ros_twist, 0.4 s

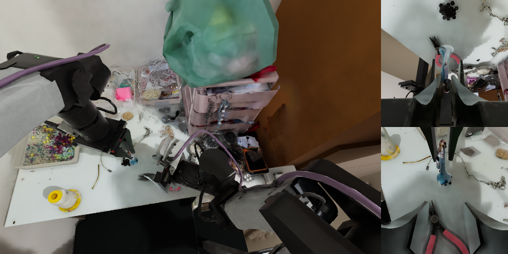R 281 14 57, 48 86 -19, 87 -49 -2, 50. L 306 67 107, -10 -15 -98, 88 -47 -2, 13. Camera 122 -27 564, 46 -14 -88, -16 -98 8

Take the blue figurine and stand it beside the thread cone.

right_twist: {linear: {x: 0.001, y: -0.001, z: -0.001}, angular: {x: 0.00, y: 0.00, z: -0.01}}
right_gripper: {position: 0.050}
left_twist: {linear: {x: -0.001, y: 0.000, z: -0.001}, angular: {x: 0.00, y: 0.00, z: 0.00}}
left_gripper: {position: 0.000}
